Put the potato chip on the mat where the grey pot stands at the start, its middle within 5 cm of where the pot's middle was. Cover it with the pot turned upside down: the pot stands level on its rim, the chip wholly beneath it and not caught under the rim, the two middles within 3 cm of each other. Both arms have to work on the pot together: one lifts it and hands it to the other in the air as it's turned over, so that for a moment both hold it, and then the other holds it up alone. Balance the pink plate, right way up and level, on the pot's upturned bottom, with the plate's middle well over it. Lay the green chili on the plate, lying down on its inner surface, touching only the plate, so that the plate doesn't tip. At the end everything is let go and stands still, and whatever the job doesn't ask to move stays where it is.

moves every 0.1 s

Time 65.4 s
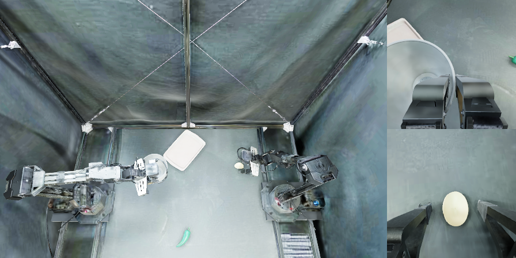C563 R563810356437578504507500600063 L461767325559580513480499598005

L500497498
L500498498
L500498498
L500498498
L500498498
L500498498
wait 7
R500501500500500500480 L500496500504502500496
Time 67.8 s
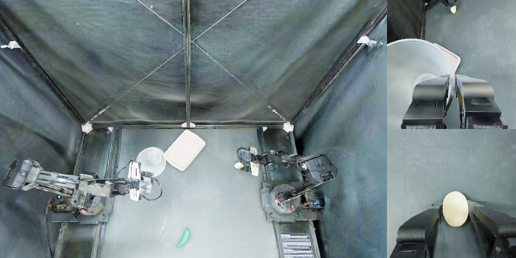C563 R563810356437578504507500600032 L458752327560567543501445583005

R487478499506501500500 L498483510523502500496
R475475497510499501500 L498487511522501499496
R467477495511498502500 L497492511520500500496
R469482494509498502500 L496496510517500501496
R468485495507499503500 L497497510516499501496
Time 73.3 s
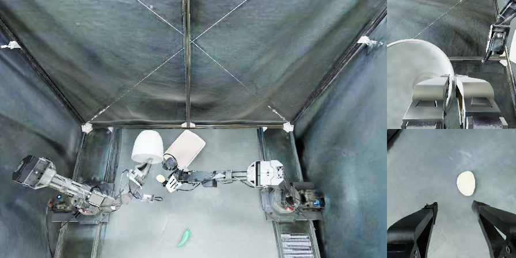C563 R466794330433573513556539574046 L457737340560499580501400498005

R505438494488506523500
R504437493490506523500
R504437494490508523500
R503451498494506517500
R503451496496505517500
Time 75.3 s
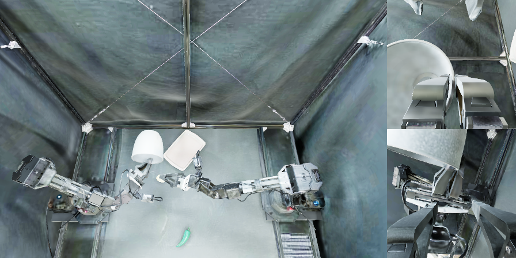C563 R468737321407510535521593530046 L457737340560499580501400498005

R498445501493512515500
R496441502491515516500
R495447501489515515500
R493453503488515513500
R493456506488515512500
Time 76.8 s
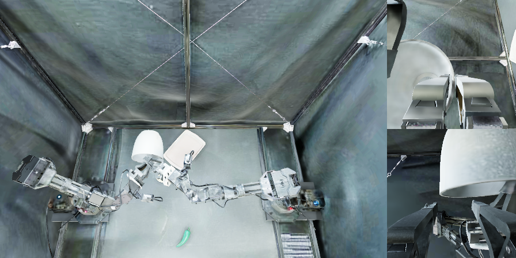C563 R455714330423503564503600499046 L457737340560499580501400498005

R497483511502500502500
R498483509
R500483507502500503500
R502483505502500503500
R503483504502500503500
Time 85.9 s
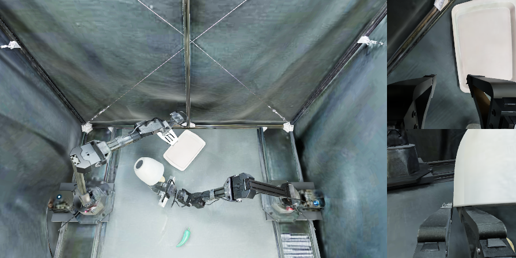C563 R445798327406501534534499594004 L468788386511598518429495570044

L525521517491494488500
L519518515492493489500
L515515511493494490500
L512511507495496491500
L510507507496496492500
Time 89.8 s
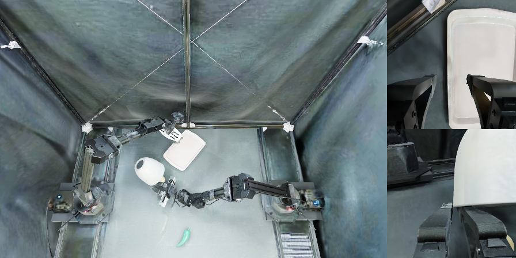C563 R445800327406501535535499594004 L476805391526596507423517562044

R502515498 L498524499
R500512497 L498525498
R499506497 L498522498
R499504497 L497520497
R498501497500499501514 L497517497498500502460
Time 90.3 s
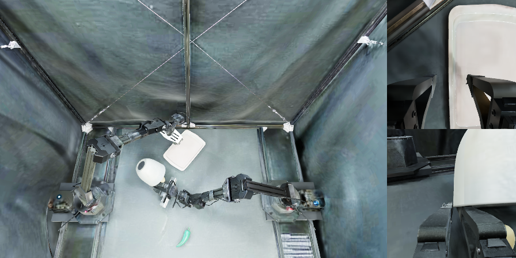C563 R446803327406502535535499594005 L476810392527596508423517562037

R498502497500499501508 L497515497498500502460
R500503497499499499505 L497513497497500501470
R502504497 L497512497496500499489
R508509495498500495500 L497511497492500494494
R512512493497500493500 L497510496488500489494
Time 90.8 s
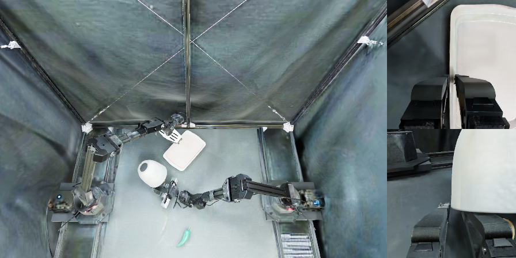C563 R448807327406505535535499594012 L476810391533594503425524562007

R514509490496500491500 L498509496486499487494
R514503488496499491500 L499508497486498487494
R516502486497499492500 L499509496489498492494
R517501486498499493500 L500510494492499496494
R517500486499499496500 L500504494495500499494
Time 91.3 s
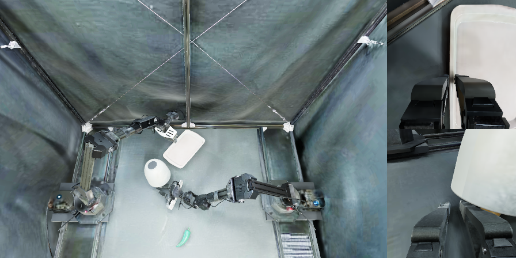C563 R455810325408518535536500593012 L476810392547588492430543557006

R517499486 L499500494497500500494
R518498487 L499486496499501500494
R518498487 L500471497500502499494
R512497489 L501472499
R512497490 L501467500502502497494
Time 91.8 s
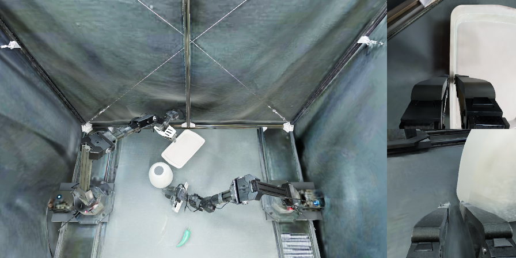C563 R462810322408519535535498594012 L475803389547588489432544558006

R513497491 L501461501504504496494
R514497489 L501456502506504496494
R517492487 L500455499507506496494
R520489486499499500500 L499454496507508496494
R521485485 L498455494506508496494
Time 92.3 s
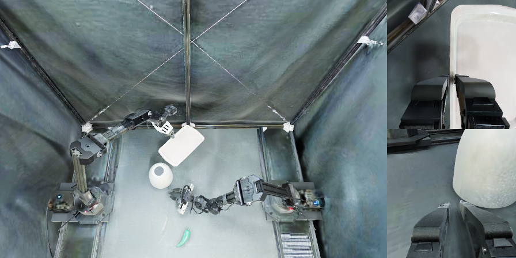C563 R469808320408519535535499594012 L474786388550586492439542567006

R521483485499498497540 L494459488505508497494
R520482484499497494540 L490462483504509498494
R519483484500496492529 L488467480503509498494
R515487482501494490510 L483477473501509500494
R512490481502493489500 L480484469499510502494
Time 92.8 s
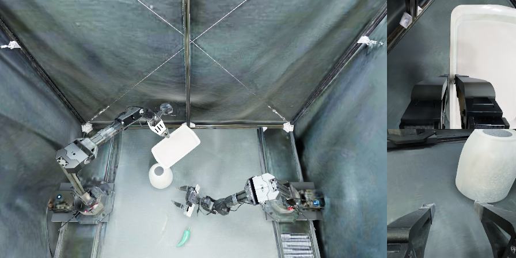C563 R477801315409528531531495595053 L469771380551585491449539577006

R510492481502492488500 L479487468499510502494
R509492480502490488500 L478493466498509503494
R509492479502489487500 L477498464497509504494
R508492479502489488500 L478501463496509505494
R509492478502488488500 L479507463494511506494
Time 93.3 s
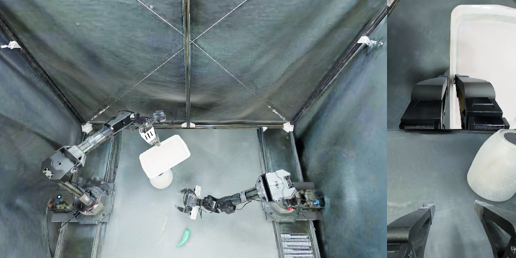C563 R480797308412543520516487598054 L458767367546587483458539582006

R510492476502487488500 L479512462492512507494
R510493478502488490500 L482515466492511506494
R511492476502486489500 L487519473493509505494
R512491474502483488500 L491524478494508505494
R513490471502481488500 L496522485495505504494
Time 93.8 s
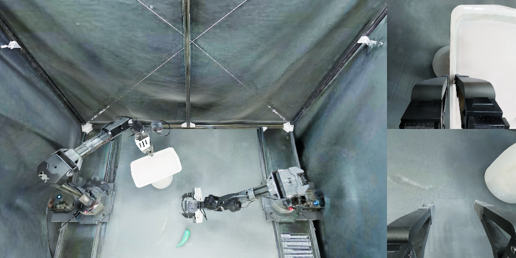C563 R485794299418557504492482598054 L451772356537588471466542584006

R512489472503481488500 L499518491496503503494
R510489475503480489500 L501513495497502502494
R509489475501480490500 L502512496497502502494
R508490477500480491500 L502511496497501502494
R508491480500480491500 L502510496497501502494
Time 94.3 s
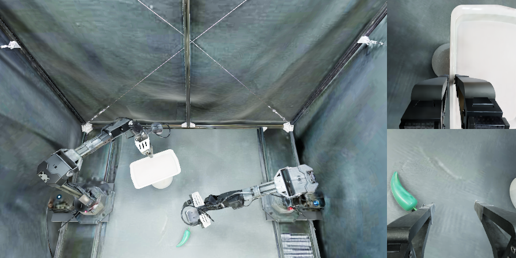C563 R491791289431570483458481589054 L451773355537588471467542584006

R507492481500480491500 L502510495497501502494
R507493481500480492500 L502510496497501502494
R507495483499479492500 L502510496497501502494
R508498484499479492500 L502509496497501502494
R507502486498480491500 L502509496497501502494
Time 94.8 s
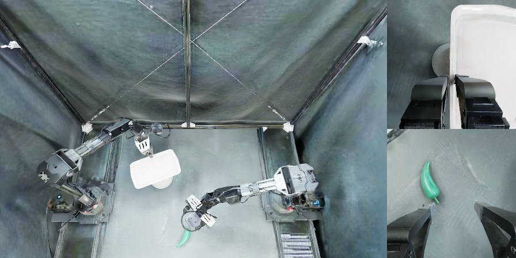C563 R495788282448578464431487571054 L451773355537588471467542584006

R507507486497480491500 L502509496497501502494
R507511488496480490500 L502509496497501502494
R506513489496480490500 L502509496497501502494
R503514490496486492500 L502509496497501502494
R500514490497491495500 L502508496497501502494
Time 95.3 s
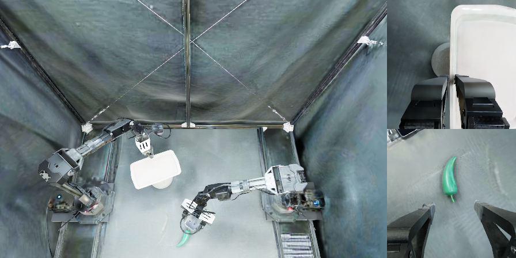C563 R498792278469582451414497550054 L451775355536588469467543584006

R498512491497495497500 L501505496
R498511492498496497500 L501502498
R498507493498497498500
R498507493498498499500
R498508492
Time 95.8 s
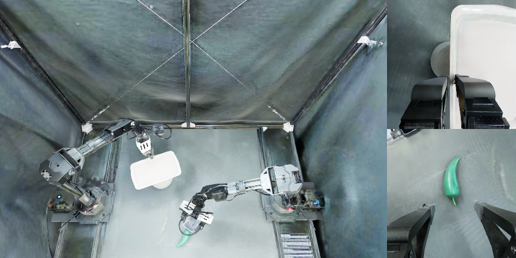C563 R497795277472582449412499547054 L451776355535588468467543584006

R498509491
R499507492
R500505492
R500504492
R500503492
R500503492
R500503492
R500503492
R500503492
R500503492
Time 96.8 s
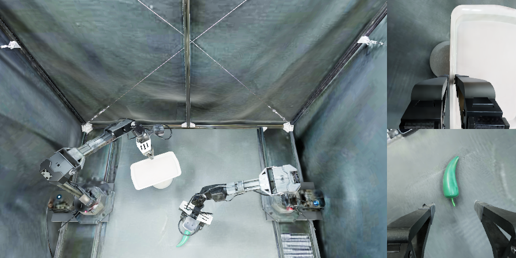C563 R497796277472581449412499548054 L451776354535588468467544584006

R500503492
R500502494
R501501495
R501501495
R501501495
R501501495
R501501495
R500501496
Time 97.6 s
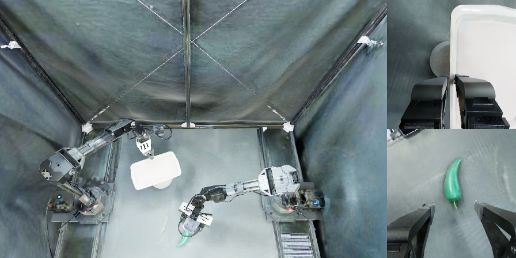C563 R497797275473581448412500547054 L451776354535588468467544584006

R499501498
hold
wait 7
R499505497 L501502502503500501494
R497509494 L501503503505500501494
R494517489 L503506505509500503494
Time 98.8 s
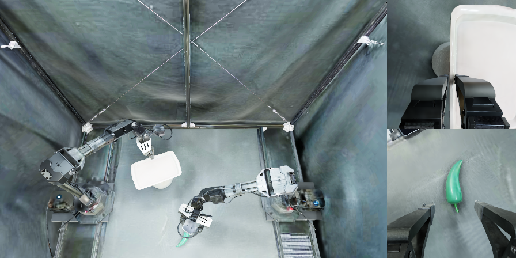C563 R496799273473581448411501546054 L452777355534590471466540585006

R492523485500501500500 L504508506512500504494
R491525484 L504509505514501504494
R491525484 L503508506515501504494
R492520488 L501507505512501503494
R494515490500501500500 L501507504509500502494
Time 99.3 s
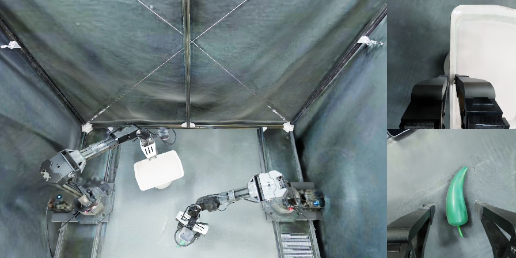C563 R493809267473581448412501547054 L454781358528595487465523591006

R496508495500501500460 L499507502505500501494
R498504497500501500460 L498506501
R499501500500501500471 L498503500
R499499499500501501487 L498501500
R499499500500500500488 L498501499501500500521
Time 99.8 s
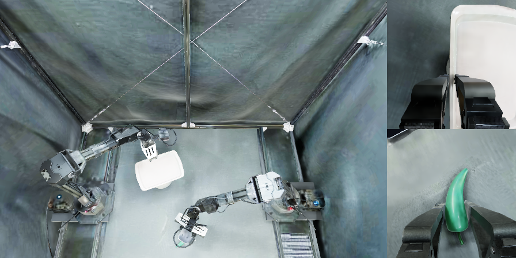C563 R492811266472581448412501548024 L454783358528596489464520591008

R500500500500500500488 L498501499501500500521
L498501499501500500516
L498500499
R501499501 L498499499
L497498499
R498488505 L495489500
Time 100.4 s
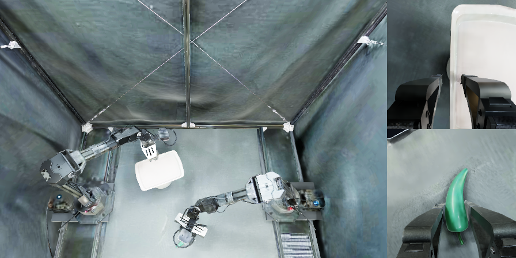C563 R492811266473581448412501548024 L454783358527596489464521591027

R496476509 L492481501
R492456517499500500490 L488467505502502500536
R488438523 L484457510503503498536
R485432529500501503490 L470453513504503498522
R486435531501502503490 L458453513504503498505
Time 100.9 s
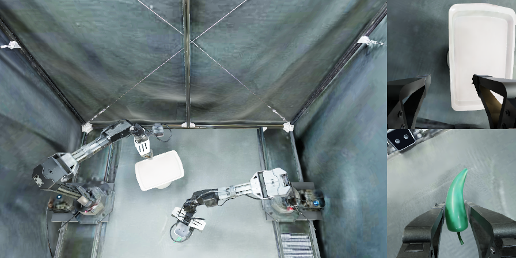C563 R489794271475581447411503546024 L446769359527596488468520593061

R490454523501502503490 L457465511503500499500
R494471515501502502490 L464477507501498500500
R496482509 L472486504
R497484506 L477491503501498500500
R497485506 L480494502
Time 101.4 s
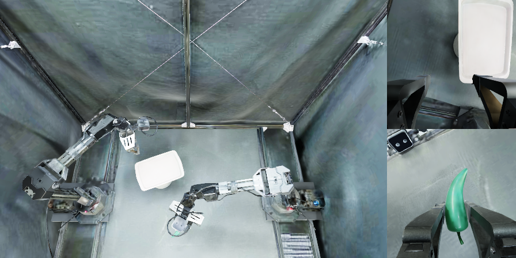C563 R488787275475582448411503546024 L434761361527596490467519592062

R497486507500502502490 L483497501
R497486506500502503490 L488498500499499501500
R497486506500502503490 L489500500
R497487506500502503490 L490499500500498500500
R497489506 L488499500
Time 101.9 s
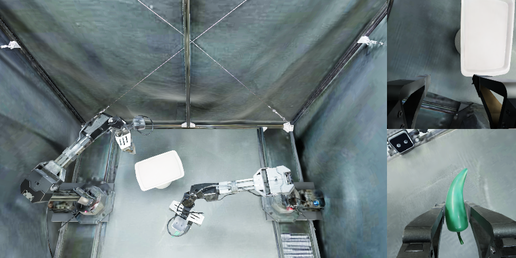C563 R488786275475582448411502546024 L430760361527596490466519592062

R497489506 L488499500
R497489506 L488500500499499501500
R497489506 L492501500
R497489506 L495501500
R498491505 L496501500
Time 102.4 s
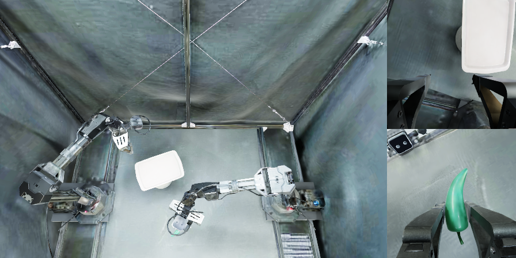C563 R487785276474581448412501547024 L427759361527596489465520591062

R499494503 L497501501
R500497501 L497501501
L497501501
L497501501
L497501501
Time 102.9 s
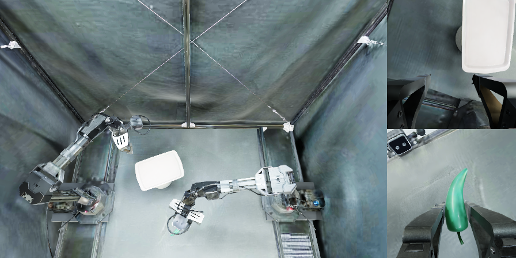C563 R487784276473581448412500547024 L427759361527596489465520591062

L497501500
L498501500
hold
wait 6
R497491506500504500490
R494483512501507501490
